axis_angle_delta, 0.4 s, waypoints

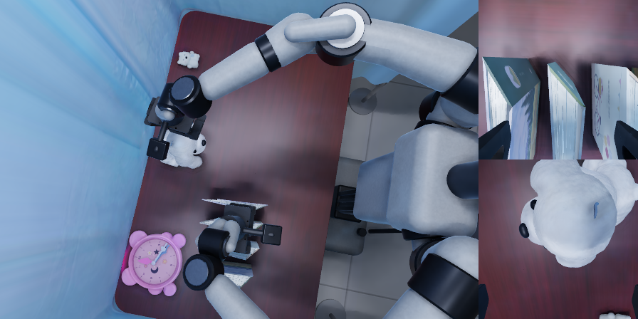R 540 -59 268, -4 9 -99, 99 -14 -5, 90. L 323 159 236, -35 -3 -94, -5 100 -1, 65. Camera 349 113 1085, 3 -14 -99, -98 -18 -1

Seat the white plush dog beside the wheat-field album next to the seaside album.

right position: 1.6 1.0 -2.2; rotation: 0.53 -0.12 0.84 9.5; gripper: 9.0
left position: 0.3 6.9 1.9; rotation: 0.52 -0.60 0.62 1.0; gripper: 9.0
